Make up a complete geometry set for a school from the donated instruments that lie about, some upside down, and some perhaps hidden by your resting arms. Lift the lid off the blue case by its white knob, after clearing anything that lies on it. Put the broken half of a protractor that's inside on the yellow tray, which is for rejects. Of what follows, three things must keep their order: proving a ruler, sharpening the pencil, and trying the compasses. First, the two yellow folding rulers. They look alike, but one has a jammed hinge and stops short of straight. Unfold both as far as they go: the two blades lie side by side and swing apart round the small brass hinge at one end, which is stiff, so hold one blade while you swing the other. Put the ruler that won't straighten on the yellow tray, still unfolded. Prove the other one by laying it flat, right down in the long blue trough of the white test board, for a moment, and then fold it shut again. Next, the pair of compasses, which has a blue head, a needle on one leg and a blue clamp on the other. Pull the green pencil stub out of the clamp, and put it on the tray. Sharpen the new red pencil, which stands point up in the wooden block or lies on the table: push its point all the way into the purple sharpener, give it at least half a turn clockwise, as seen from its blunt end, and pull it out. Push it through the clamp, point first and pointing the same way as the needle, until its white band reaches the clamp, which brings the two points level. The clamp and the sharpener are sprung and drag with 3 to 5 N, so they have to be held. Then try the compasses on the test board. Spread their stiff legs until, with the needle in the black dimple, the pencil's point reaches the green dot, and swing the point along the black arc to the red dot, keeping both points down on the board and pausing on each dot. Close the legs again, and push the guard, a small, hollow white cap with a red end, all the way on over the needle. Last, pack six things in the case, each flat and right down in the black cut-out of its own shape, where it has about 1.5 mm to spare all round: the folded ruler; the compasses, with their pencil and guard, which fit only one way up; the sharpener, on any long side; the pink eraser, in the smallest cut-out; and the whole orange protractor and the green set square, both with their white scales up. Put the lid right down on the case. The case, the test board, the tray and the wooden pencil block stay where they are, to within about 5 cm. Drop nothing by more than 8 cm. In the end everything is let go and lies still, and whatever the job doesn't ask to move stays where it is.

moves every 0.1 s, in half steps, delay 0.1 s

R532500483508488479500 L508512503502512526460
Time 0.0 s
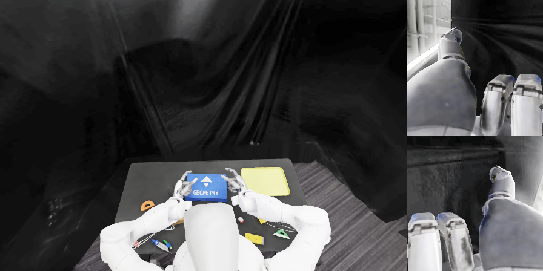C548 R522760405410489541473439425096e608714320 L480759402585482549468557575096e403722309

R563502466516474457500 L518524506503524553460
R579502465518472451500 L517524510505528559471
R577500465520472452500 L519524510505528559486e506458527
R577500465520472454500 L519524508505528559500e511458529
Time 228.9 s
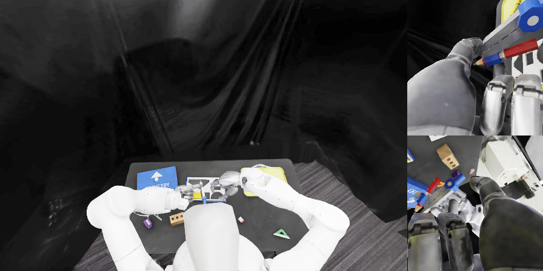C548 R511743368453583470564508423035e614703318 L489753384596516521478594527036e419662322

R473496514559470487500 L511498485555532509490
R473496514558470485500 L511498487555530509490
R471496513558468483500 L511498487555530509490e478538504
R471496513558468481500 L511498485555530509490e441560489
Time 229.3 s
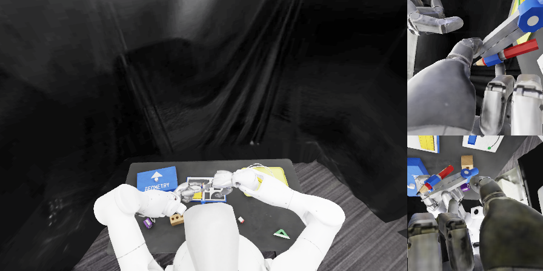C548 R506743371466594502581531450035e611700322 L491752381599517504485571569036e422666325

R471496513558470481500 L507496489556530507490
R483496509531482491500 L507496489556530507490
R494498501504496498500 L507498487555528509490
Re498480504 L507498489555528509490
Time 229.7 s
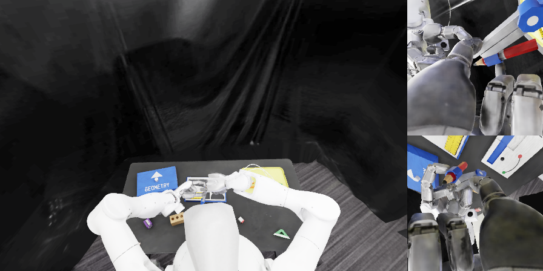C548 R500742374474591531592534479035e607697326 L494751377596526487505529596036e409681322

Re500478502 L509496489554530507490e462574474
L503500494530516503490e477546484
L496504500
hold
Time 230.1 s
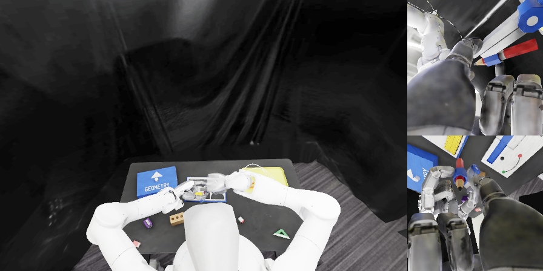C548 R500742374474592530592533479035e606695327 L496751375592535481520501598036e403692318

hold
hold
hold
hold
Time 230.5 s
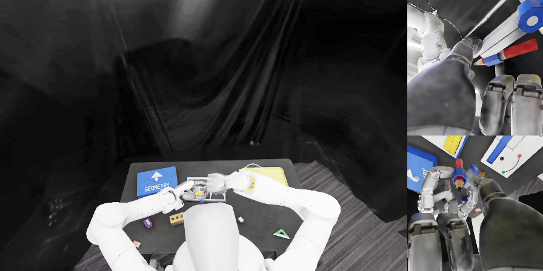C548 R500742374474592530592533479035e606695327 L496750375592535481520501598036e403692318

hold
R497516506502498500500
R493532511504498502500
R491534511
R491530509e487494511
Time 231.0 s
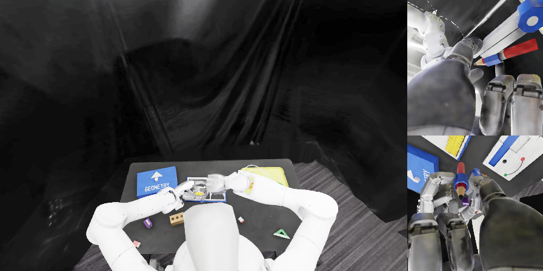C548 R499746376473591531592535480035e605696328 L496751375592535481520501598036e403692318

R493522507e489486511
R495512506
R498508502
R500506502
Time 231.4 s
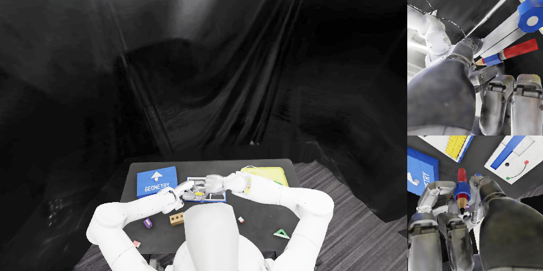C548 R498750377472591531592535480035e603695329 L496751375592535481520501598036e403692318

R500504502
Re498490502
Re498490502
hold
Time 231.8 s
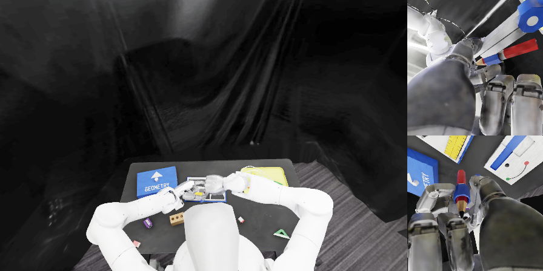C548 R498751377473591531592535480035e603694330 L496751375592535481520501598036e403692318

hold
hold
R500500500500500500463
R500500500500500500463
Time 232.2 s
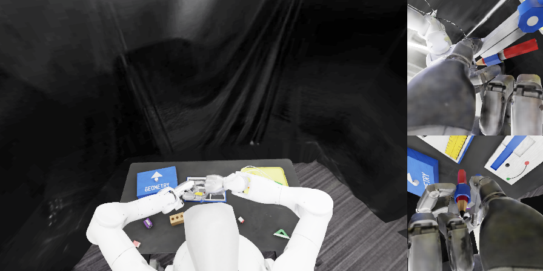C548 R498751377472591531592535480035e603694330 L496751375592535481520501598036e403692318

R500500500502500500484
R500500500502500500484
R500498500500500500484
hold
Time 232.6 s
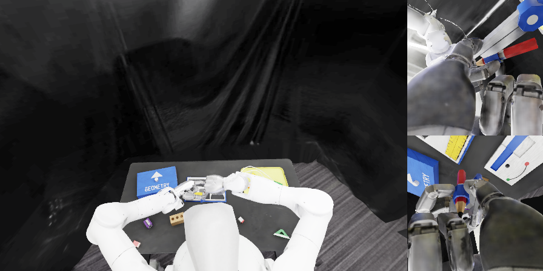C548 R498751377473591532592534480019e603694330 L496750375592535482519501598036e403692318

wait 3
L500500500500500502521
L500500500500500502521
L500502500500500500518
hold
hold
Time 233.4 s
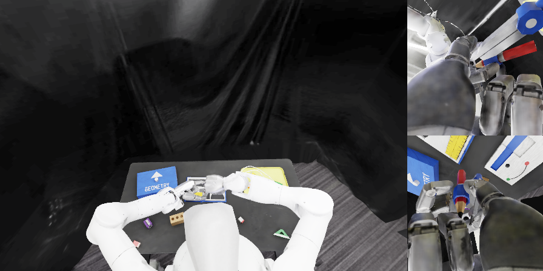C548 R498751377473591532592535480019e603694330 L496751375592535481520501598051e403692318

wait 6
L484494505
L467488507
L461484507
L459484506e471512469
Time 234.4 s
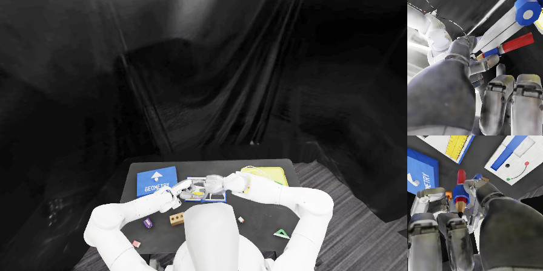C548 R498751377473591532592535480019e603694330 L492749376592535482519501598051e401691317

R500500500498502498490 L449448511489494485500e460512454
R500500500496506496490e493482505 L438414515478488472500
R498498500496508498490e493480505 L436402518477486466500
R500498500498508496490 L436402522473484463500
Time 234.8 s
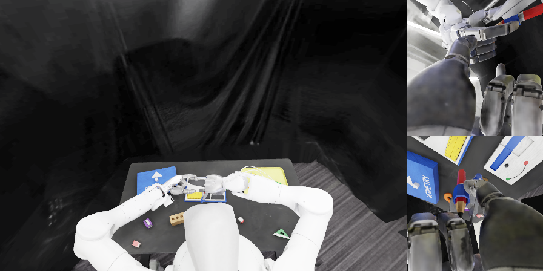C548 R498751377475592531592533477019e602692330 L480735379597520484514509599051e393692306

R500500498498508496490 L435410526465482461500e467512445
R500500498496508496490 L435414530462480458500e473514447
R500498500496510496490 L435432532456480458500
R500498500496510496490 L439442535454482458500
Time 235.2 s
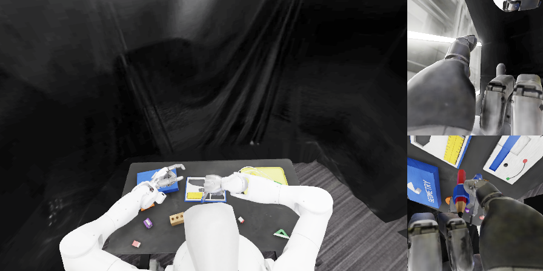C548 R498751377480593531591529471019e601691331 L466716385599486498506533594051e387693295

R500498500496508496490 L445460533449482459500
R500498500496508498490 L449476532447482461500
R500498500496508498490 L455494528445484465500
R500500500496508496490 L462506525443488467500
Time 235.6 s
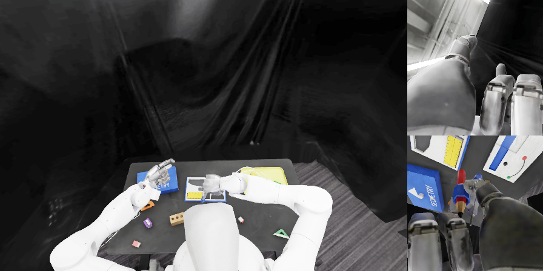C548 R498751377484594529589526464019e601690331 L454709393589461523509565575051e384692289

R500498500496508496490 L470520515443488467500
R500498500496508496490 L479530510443488467500
R500498500496508496490 L490540501443492469500
R498498498496508496490 L499548494441494469500
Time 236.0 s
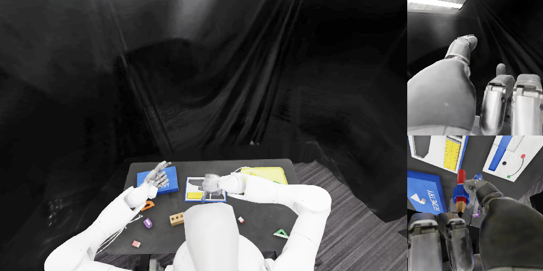C548 R498751377489595528588523458019e600690332 L448714396575456550524588541051e383692284

R500498498496508496490 L509554485439494468500
R500498500496508496490 L518558478439496468500
R500498500498508496490 L527560468441498469500
R500498500498508496490 L535560463441498469500
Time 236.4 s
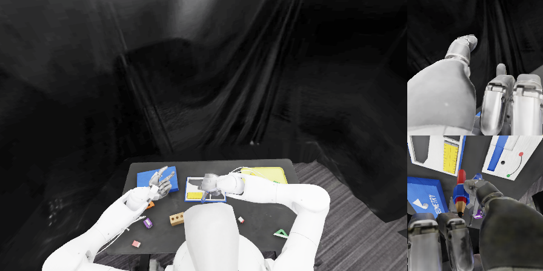C548 R498750377493596526586519453019e599690333 L450725393564466569543590505051e382692283

R500498500496510496490 L544558456441500469500
R500500500496510498490 L553554449443502469500
R500500498496508498490 L563550443441502469500
R500500498496508496490 L570548440441502467500
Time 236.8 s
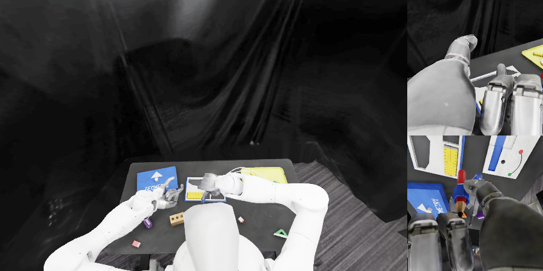C548 R498750377497597524583516446019e597689333 L461739382557489581565566463051e383693284

R500498500496508496490 L578544441445502467500
R500498500496508496490 L586544441447502467500
R500498500496508496490 L593542444449502469500
R500498500496508496490 L597540447452502472500e526504563
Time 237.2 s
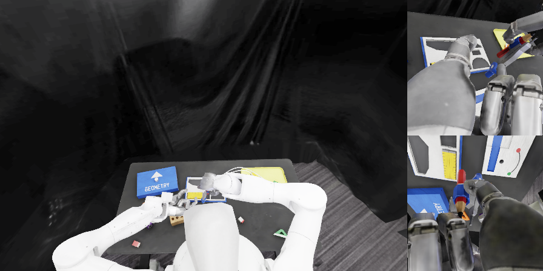C548 R498750377501598521580512441019e596689334 L479748369558509581577526442051e385695290

L557522469475502484500e517498540
L513502493
hold
hold
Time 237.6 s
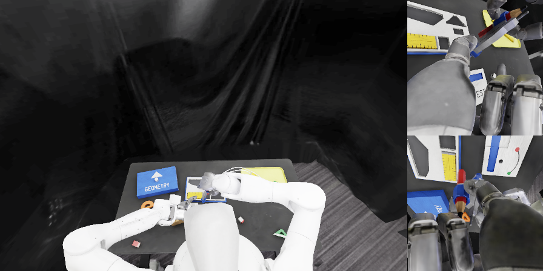C548 R498750377503598520578510438019e595689335 L488752364560516578578509438051e388695298

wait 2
L509506515498498498476
L518510528497498494476
L522508526498500496492
L522506524
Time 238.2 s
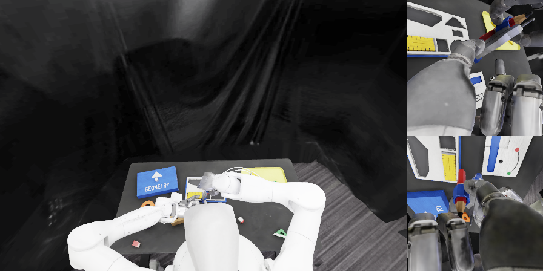C548 R498750377503598520578510438019e595689335 L491753368560516579579506439028e390696301

L516504518
L511502511
L505502509
L503502506
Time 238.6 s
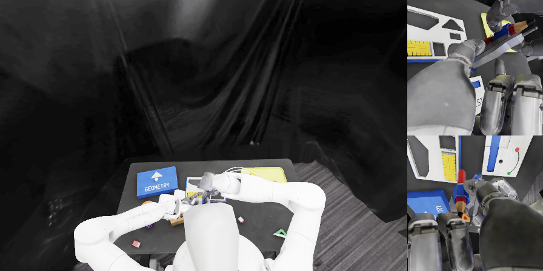C548 R498750377503598520578510438019e595689335 L494754371560515579579506439028e392696305

hold
hold
hold
hold
L500500500498500500471
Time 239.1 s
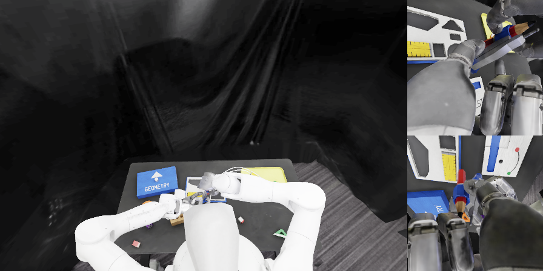C548 R498750377503598520578510438019e595689335 L494754372560516579579506439028e393697306

L500500500498500500471
L500500500500500500494
L500500500500500500494
L500500500500500500494
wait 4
R504504502493500505490
R505506507485498511490
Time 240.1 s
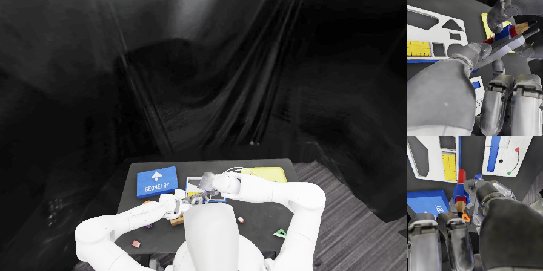C548 R499750377502598519578510438019e595689335 L494754372560516579579506439009e393697306

R505506507485498511490
R503506506487500509490
R504506504489500509490
R504506504489498509490
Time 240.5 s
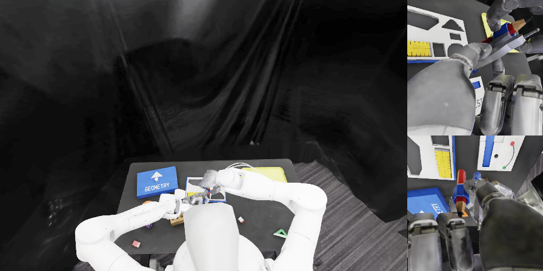C548 R500751378495599509578510438019e597691334 L494754372560516579579506439009e393697306

R504504504489498509490
R504504504491500507490
R504504504491500507490
R504504504491500507490
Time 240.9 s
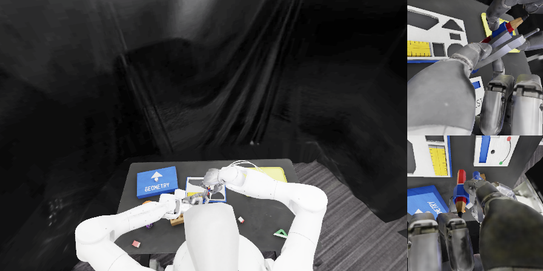C548 R500752379489599502578510438019e598693333 L494754372560516579579506439009e393697306

R504506504491500507490
R502504504491500507490
R502504502491498507490
R504506502491498507490
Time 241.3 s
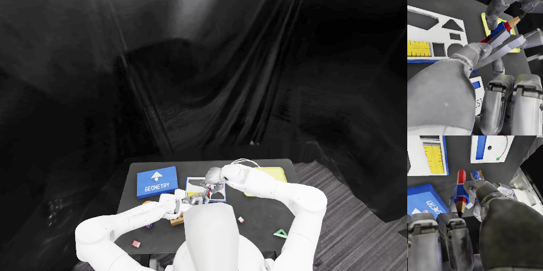C548 R501753380484599496577510437019e598694333 L494754372560516579579506439009e393697306

R504506504491500507490
R502506504491500507490
R502504502491500505490
hold
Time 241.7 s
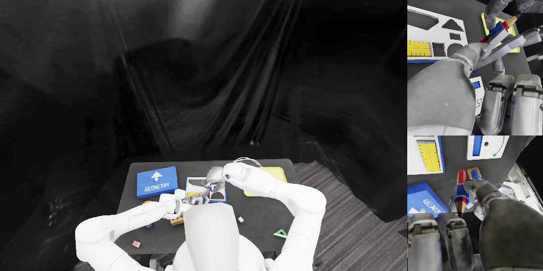C548 R501754381479597488577509437019e598696333 L494754372560516579579506439009e393697306

hold
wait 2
R500500500500500500518
R500500500500500500518
R500500500500500500512
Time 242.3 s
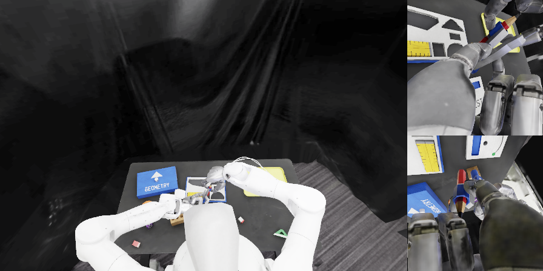C548 R502754381478597487577509437024e598696333 L494754372560516579579506439009e393697306

hold
hold
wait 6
R504484502
R508466505
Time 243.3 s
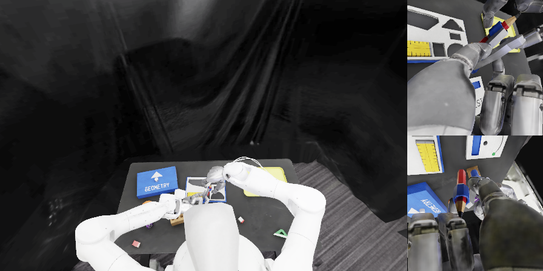C548 R502754381478597487577509437031e598695333 L494754372560516579579506439009e393697306

R509456507
R509458507
R510460505
R508460505
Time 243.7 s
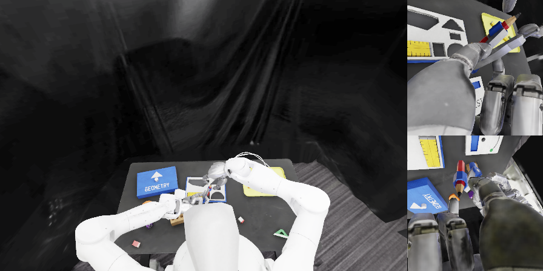C548 R503746382478597487577509437031e599693332 L494754372560516579579506439009e393697306

R504476502
R502494500
hold
hold
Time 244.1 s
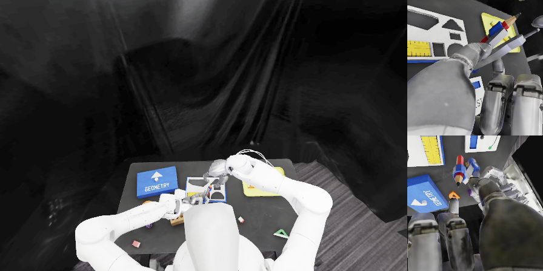C548 R505741383478597487577509437031e601691331 L494754372560516579579506439009e393696306

hold
R510490455474506516505 L476498522522510518494
R522482408449512530505 L450496546547518536494
R524480410443516531500 L450494548553520541494
R514476417441518531500 L456496542551522541494
R506474428439518529500 L463496537551522541494
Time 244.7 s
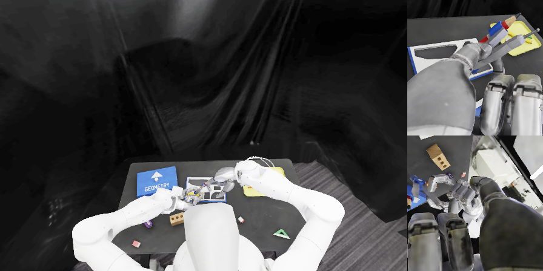C548 R508737365457579457570500428035e610695324 L485754380567507574564545437009e392693306

R505472440437518528500 L469496533553522539494
R504472452439518527500 L475496530555524539494
R504472460440518525500 L478496526555524539494
R505472470438518522500 L480496526553524537494
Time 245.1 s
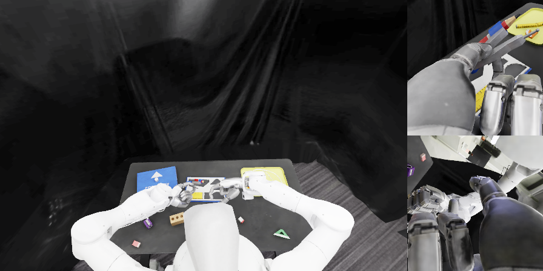C548 R508730353436541435562478425035e616699316 L478753387578502562534583456009e393690306

R504476478438518520500 L482496524553524535494
R505480486436516520500 L484496523555524535494
R505482494436516520500 L486496521555526537494
R504486502436516520500 L490496519553526535494e511480513
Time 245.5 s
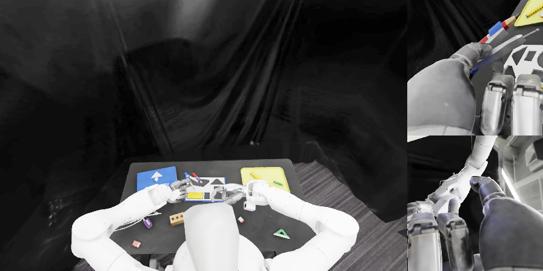C548 R509724349424496435558453434035e619701311 L474753392588502547502600491009e394687307

R505490509436516518500 L490496517553526535494
R505498512436514518500 L493494515555528535494
R504504518436514518500 L495494514553530533494
R504512522436514518500 L497496512553530533494
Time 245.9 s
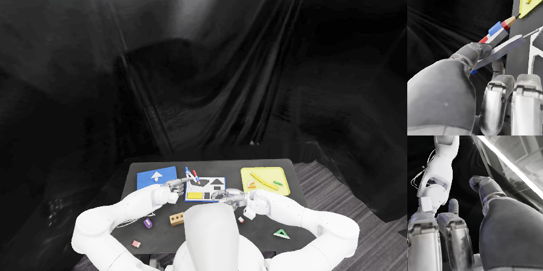C548 R510722351421456457561434456035e621704308 L472752395595512530478591534009e396684310

R504518526434514518500 L499496512553530535494
R501526528434512518500 L501496510551532535494
R499532530436512520500e494530497 L503496508551532535494
R499540530436512520500e490534499 L505496507551532535494
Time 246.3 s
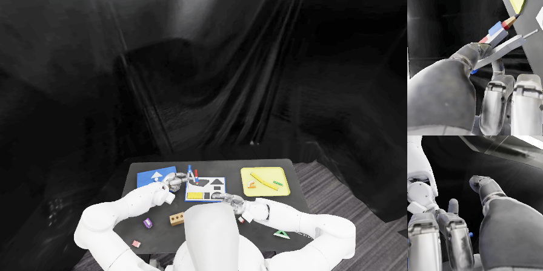C548 R511727357427432494568428485035e620707308 L472751398595529514470562572009e399682313

R497546532436510520500 L505496507551534535494
R493554532436512520500 L508496505549534535494
R491562529436512520500 L510496503549534535494
R485570529436512522500 L512494501549536535494
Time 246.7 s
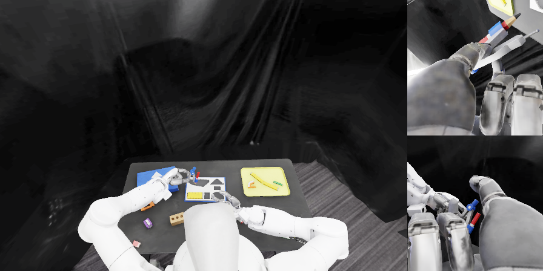C548 R510737365440429537579440511035e617714309 L473751399587550506481522596009e404679317

R479576528436512522500 L514496499547536536494
R467584529436512522500 L516496499547536538494
R457588532438514522500 L518496498547538538494e513490507
R472550516467508513500 L518494496545538538494e510490505
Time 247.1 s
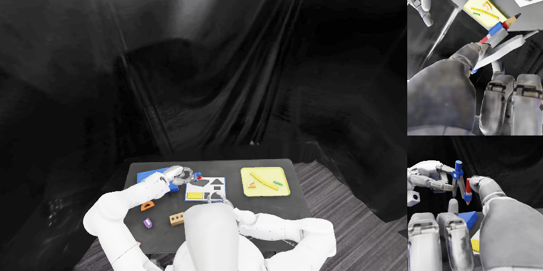C548 R505755372457448574590464527035e610723311 L476750398570571506508484598008e410674321

R492510499494500503500 L518496496545534538494
L523496494545536540494
L525496492543538540494
L529494491542538542494
